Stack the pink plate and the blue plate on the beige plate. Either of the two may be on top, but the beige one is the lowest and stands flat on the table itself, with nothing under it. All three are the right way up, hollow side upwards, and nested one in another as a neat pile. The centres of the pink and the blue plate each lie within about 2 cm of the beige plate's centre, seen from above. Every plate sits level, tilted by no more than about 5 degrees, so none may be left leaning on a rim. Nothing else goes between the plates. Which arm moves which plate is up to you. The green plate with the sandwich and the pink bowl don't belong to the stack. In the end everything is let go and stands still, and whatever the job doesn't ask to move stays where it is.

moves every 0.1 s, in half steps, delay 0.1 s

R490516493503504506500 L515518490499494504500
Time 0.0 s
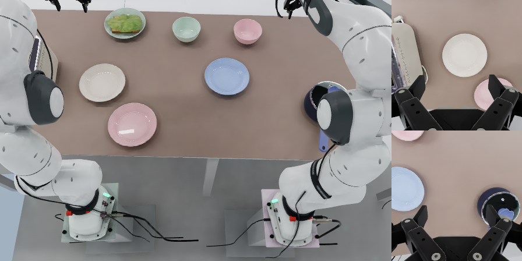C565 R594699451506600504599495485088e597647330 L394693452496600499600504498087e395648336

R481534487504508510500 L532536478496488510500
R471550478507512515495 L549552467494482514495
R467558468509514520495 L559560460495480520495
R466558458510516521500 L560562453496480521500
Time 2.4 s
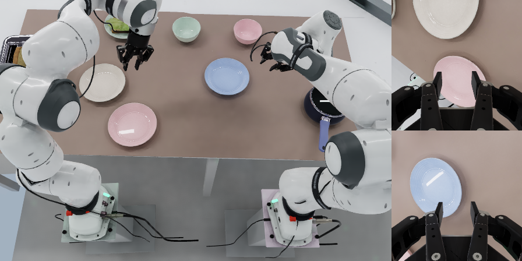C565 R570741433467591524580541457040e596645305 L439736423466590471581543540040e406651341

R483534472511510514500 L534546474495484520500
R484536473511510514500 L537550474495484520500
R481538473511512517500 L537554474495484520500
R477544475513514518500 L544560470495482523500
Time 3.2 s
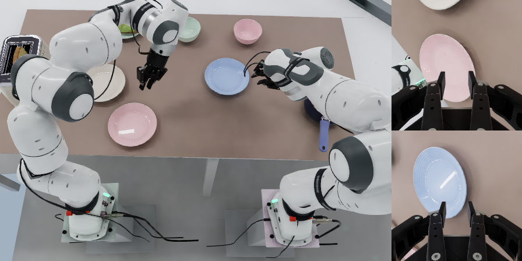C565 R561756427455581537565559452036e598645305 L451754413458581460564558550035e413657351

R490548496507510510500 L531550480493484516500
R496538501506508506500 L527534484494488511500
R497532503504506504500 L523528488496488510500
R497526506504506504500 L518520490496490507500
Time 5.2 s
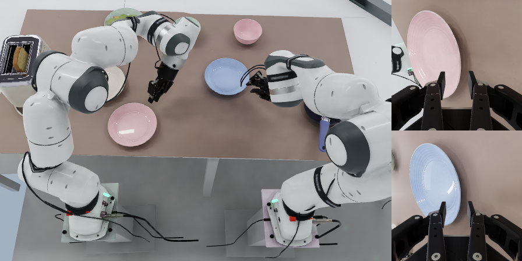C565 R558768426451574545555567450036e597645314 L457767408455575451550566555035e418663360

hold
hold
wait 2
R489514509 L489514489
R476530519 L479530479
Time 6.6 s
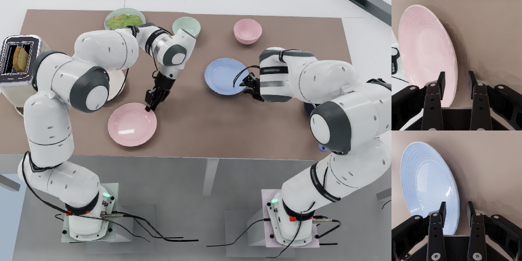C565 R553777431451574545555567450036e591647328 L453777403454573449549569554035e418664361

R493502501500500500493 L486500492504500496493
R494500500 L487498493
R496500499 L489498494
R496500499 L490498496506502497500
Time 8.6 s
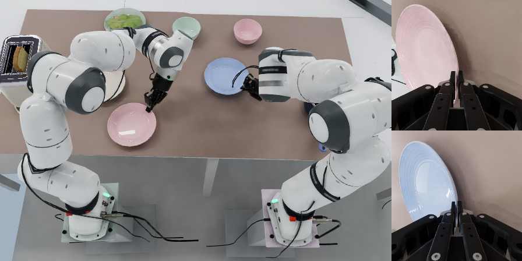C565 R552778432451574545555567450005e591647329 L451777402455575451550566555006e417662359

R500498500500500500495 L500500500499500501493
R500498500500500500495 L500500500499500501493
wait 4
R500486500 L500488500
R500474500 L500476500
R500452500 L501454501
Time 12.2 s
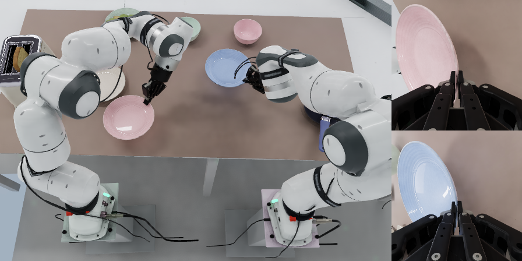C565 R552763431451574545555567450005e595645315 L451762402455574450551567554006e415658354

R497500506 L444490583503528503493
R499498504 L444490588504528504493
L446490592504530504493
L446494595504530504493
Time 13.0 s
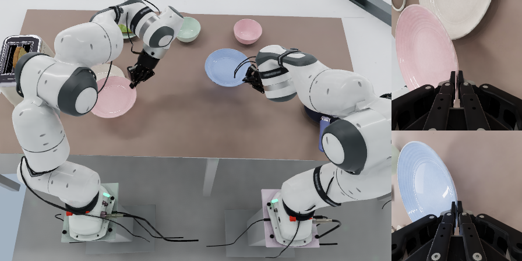C565 R552763432451574545555567450005e595645316 L435758420446575463564566540006e412658355

L453518597503528506493
L458522591503528506493
L464524585503526506493
L470522577503522506493
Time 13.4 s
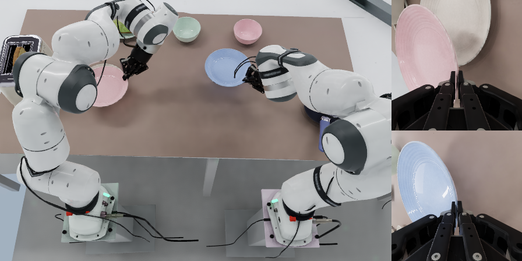C565 R552763432451574545555567450005e595645316 L427758430442576470568565532006e411659356

L479520564503518506493
L484522557503514506493
L486524554503514506493
L489524551504514507493
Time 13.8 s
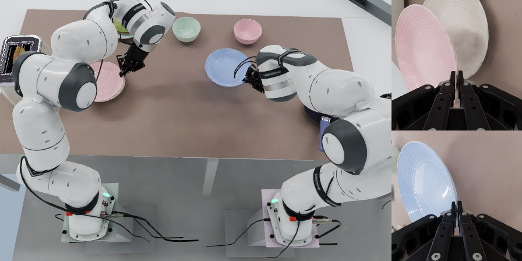C565 R552763432451574545555567450005e595645316 L423760435440576474571565528006e411659358

L489524548504512507493
L491524547504512507493
L489524545503512506493
L488526547503512506493
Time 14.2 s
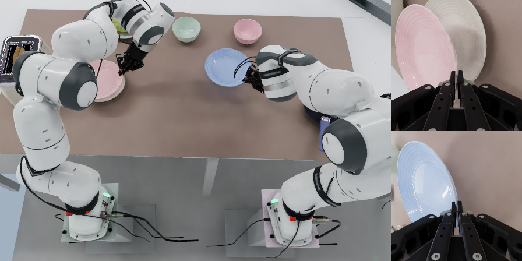C565 R552763432451574545555567450005e595645316 L421761437439576476571565526006e411660358

L491522541503512506493
L492520537503510506493
L496516533504508507493
L497514531504508507493
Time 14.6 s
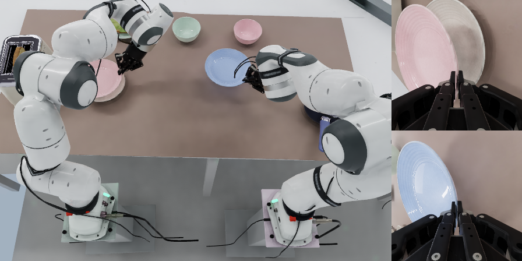C565 R552763432451574545555567450005e595645316 L420763439439576477572565524006e410660359

L499514530504506507493
L499514530504506507493
L502514524503506506493
L504510518
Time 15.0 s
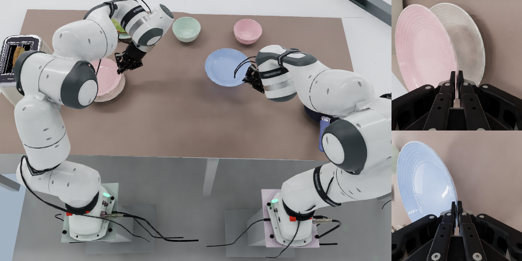C565 R552763432451574545555567450005e595645316 L419763441437575479571566523006e411661360

L507504513
L507498507
L506496503
L501494499
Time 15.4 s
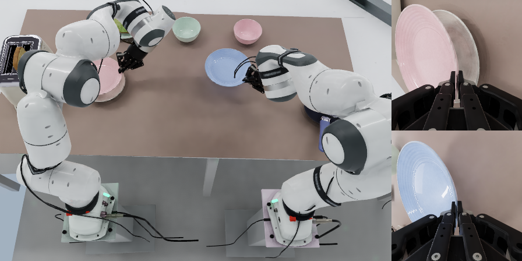C565 R552763432451574545555567450005e595645316 L420765443436575481571566522006e411662362

L500494494
L497496494
L497496494
L497498494
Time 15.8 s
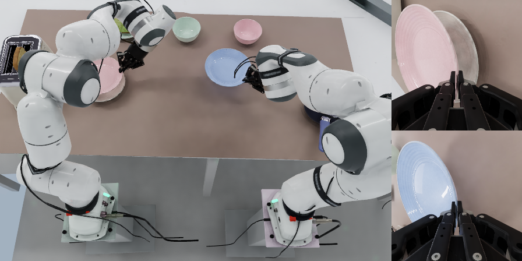C565 R552763432451574545555567450005e595645316 L420765443436575481571567523006e411663362

L499498496
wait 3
L500512500
L500526500501500499493
L500534500
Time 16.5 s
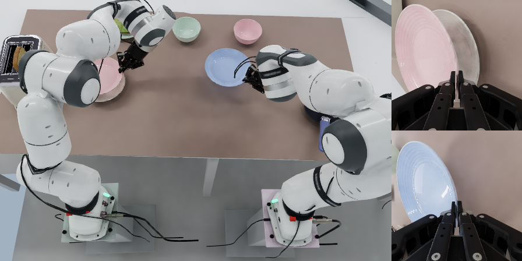C565 R552763432451574545555567450005e595645316 L420765443436574480571567523006e411663362

L500542500
L500538503
L500532503
L500524506
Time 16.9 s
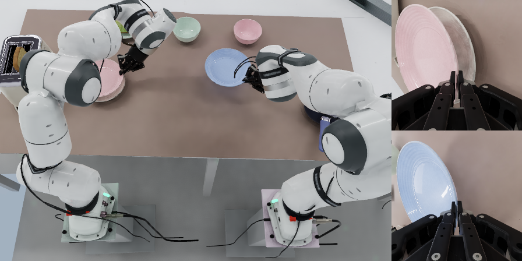C565 R552763432451574545555567450005e595645316 L420768442436574480570567523006e412663363

L500518506
L500514506503500497514
L499512504503500497509
L499512504503500497509
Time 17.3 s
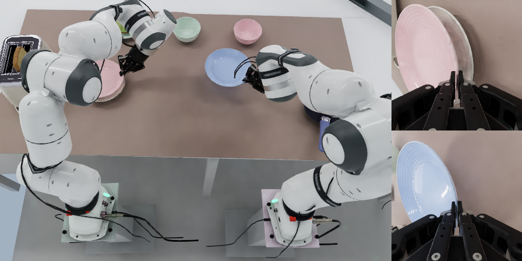C565 R552763431451574545555567450005e595645316 L420769442436574480570567523011e412664364

L497512503
L496510501
L496506501
hold
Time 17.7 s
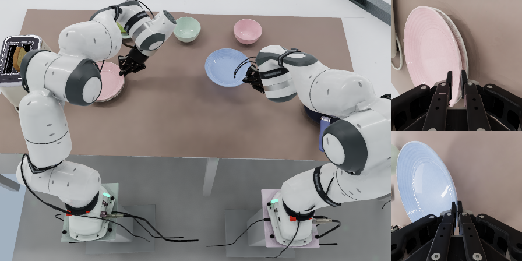C565 R552763431451574545555567450005e595645316 L421771443437575481571566524015e412664364

hold
hold
hold
L500500500500500500513
L500500500500500500513
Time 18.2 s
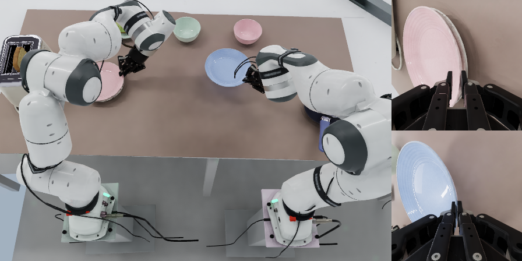C565 R552763431451574545555567450005e595645316 L420771443437575481571566524015e412664364

L500500500500500500512
hold
hold
hold
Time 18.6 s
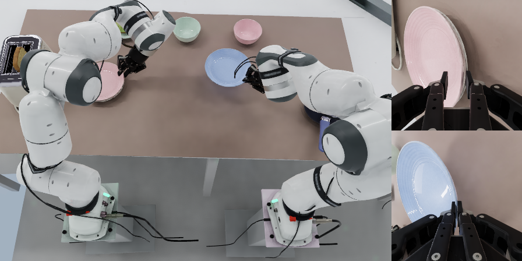C565 R552763431451574545555567450005e595645316 L420771443437575481571566524028e412664364

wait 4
L500498500500500500509
L503498500500500500509
L503496500500500500513
L506494500500500500505
L511486503
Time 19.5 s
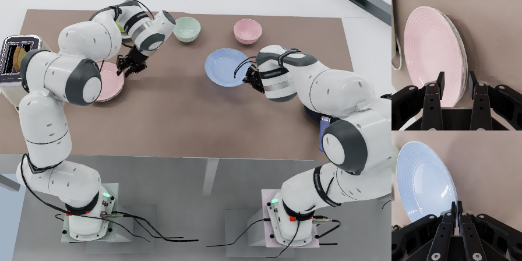C565 R552763431451574545555567450005e595645316 L420771443437575481571566524039e412664364

L518478504
R473500502500496500495 L531464508
R448498502500492500495 L540452508
R419496502500490500495 L531432505
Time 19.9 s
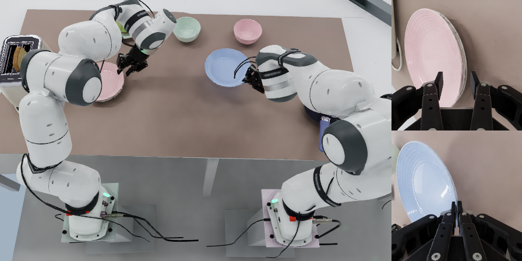C565 R551763431450574545555567450005e595645316 L422769444437575482571566524042e412664363

R401496504500490500495 L520420503
R393498510500490500495 L508410500
R417506514 L501426496
R420512519497498497495 L494420492494502497511
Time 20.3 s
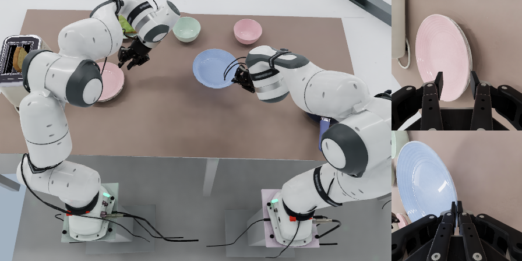C565 R538760429446573542558568456005e594645316 L424760446436575482570566526042e412663363

R417514522496498496495 L489416486494502497511
R405514522496496496495 L481410485493502496510
R422516522 L484424485493502496500
R420516522497498494495 L479424485493502496512
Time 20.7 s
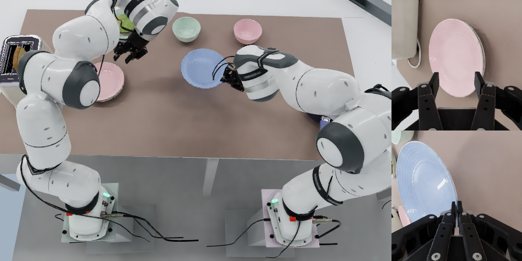C565 R527759429443572539560569459005e591645319 L422750447435574482570567526053e412661360

R415518521497496494495 L476422485493502496512
R404516521497494494495 L472416483493502496511
R421516521497496494495 L479430485494502494500
R418518521499498493495 L477426483494502494512
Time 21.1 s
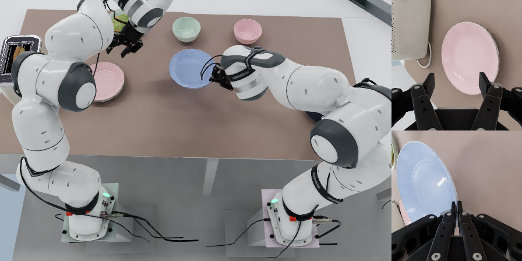C565 R515758429441572536561569461005e588646322 L418740446435574482570567525064e410659357

R413518521499496493495 L474424483494502494512
R401516521499494493495 L470416482493502496512
R417516519499496496495 L477430483493502496500
R415518521499498496495 L474428483494502497511
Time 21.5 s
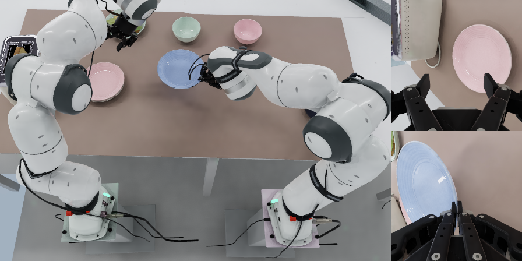C565 R504758429440573533563568464005e584648326 L413731446435574482570567526076e408657353

R411518522499496496495 L472426483496502496511
R400518522500496494495 L466418483494502497510
R415518521 L473430485494502497500
R410520521500498494495 L472426486494504497500
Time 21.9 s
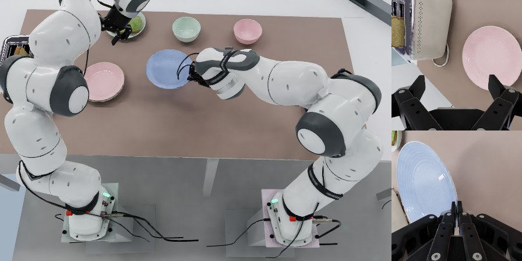C565 R492757429439573530565568466005e580649330 L409722446436574481570567526087e407655351

R405520519499496496495 L469424486494504497500
R394518519500496497495 L466416486494504497500
R411518519 L472430486496504499500
R408520519500498497495 L476436488496504499500
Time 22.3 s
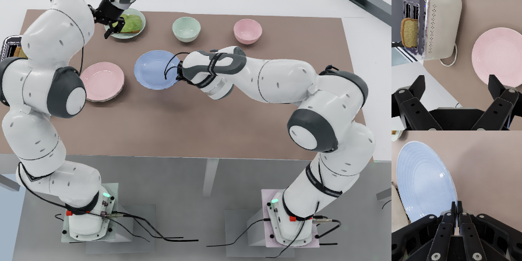C565 R481757429439574528567567469005e576652334 L405713445436575481570566526087e406654349

R403520519500496497495 L480442486496504499500
R393518521500494497495 L480442486494504497500
R410520521 L484452487494504497500
R407522521500496500495 L490464487494504497500
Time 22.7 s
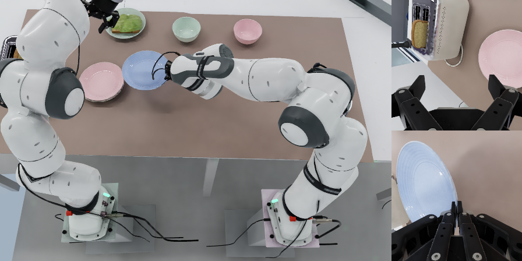C565 R467757429438574525569567473005e571655338 L401705445436575481570566526087e405653348

R404524521500496500495 L496476487496504499500
R393522521500494500495 L498482487496504499500
R408522519 L498484487494504500500
R404524518499496499495 L500486489496504499500
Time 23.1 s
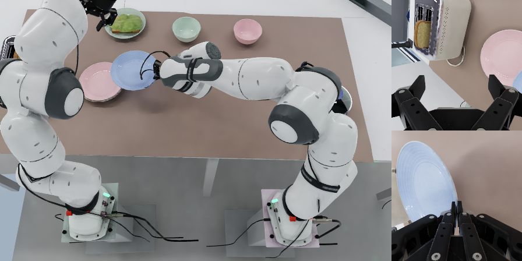C565 R458757429437574523570567475005e566658341 L401704445437575481570566526087e405653347

R401526518499494499495 L500488492
R390524518499492499495 L501494496
R407524518 L503498497
R404528518499496499495
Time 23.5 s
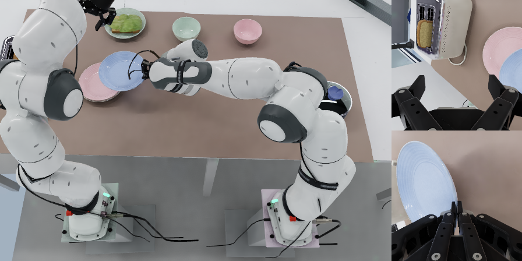C565 R446757430436574520571567478005e560663344 L400702444437575481571566524087e405653347

R405532517500494497495 L503504500
R405532517 L503504500
R410530515501496499495 L503504500
R427530515 L501504499
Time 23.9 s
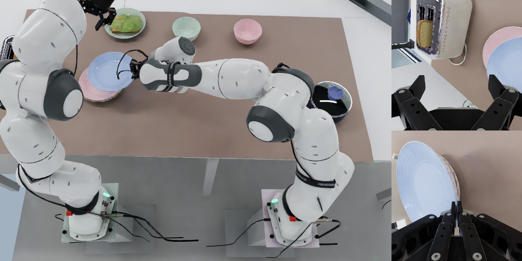C565 R435758430435574517572567481005e555668347 L400701444436575481571566524087e405653346

R438532515499498499495 L500504500
R446532515 L500504500
R452530515499498499495 L500504500
R453528513 L500504500
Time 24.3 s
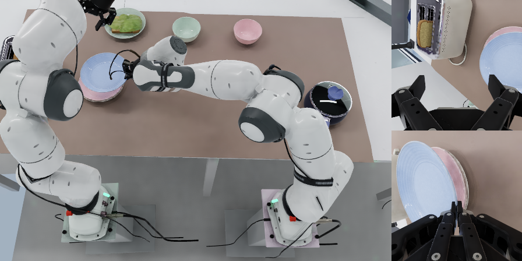C565 R428759430435574515572567483005e551672348 L400701443436575481571566524087e405653346

R456530510 L503504500
R458530509501500499495 L503504500
R459530507
R460530509500500497495
